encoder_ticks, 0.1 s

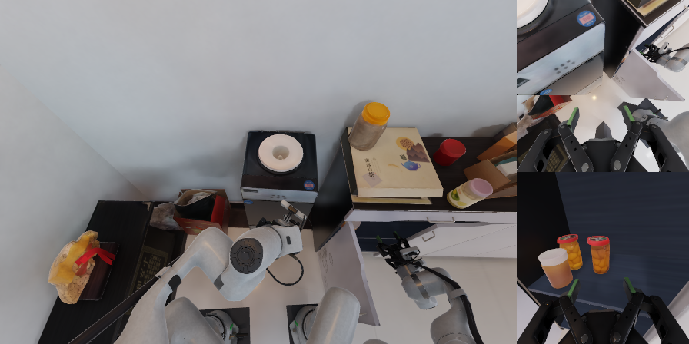R joints 58 -82 -133 -107 44 139 -150, 378 -657 87, 97 17 -15, 17 -99 0, 85. L joints -48 -49 2 -157 7 136 -8, 290 -88 528, 37 -31 -88, -65 -76 0, 86. Camera 75 -20 1305, 51 1 -86, -4 -100 -4
2707,1115,531,830,2554,3624,339,85,1499,1486,2069,264,2123,3595,1959,86

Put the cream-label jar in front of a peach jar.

2664,1134,516,822,2510,3573,367,85,1499,1486,2069,264,2123,3595,1959,86
